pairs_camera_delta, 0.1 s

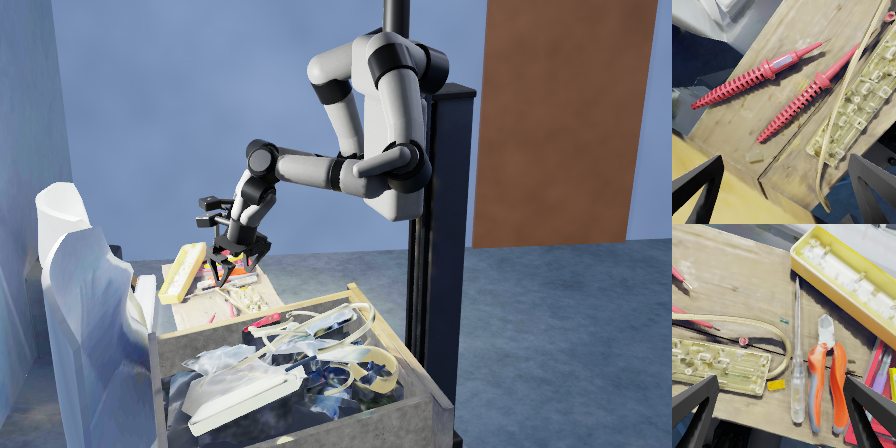R -263 55 1908, -35 93 10, -55 -29 78, 89. L -214 106 1644, -22 86 46, 55 -28 79, 89. Base. Camera 831, 0 -94 -34

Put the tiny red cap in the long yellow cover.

R: position x=+1 y=+4 z=-3 rotation rx=+0.2 ry=+0.6 rz=-0.5 grip=-40 | L: position x=+0 y=+0 z=+0
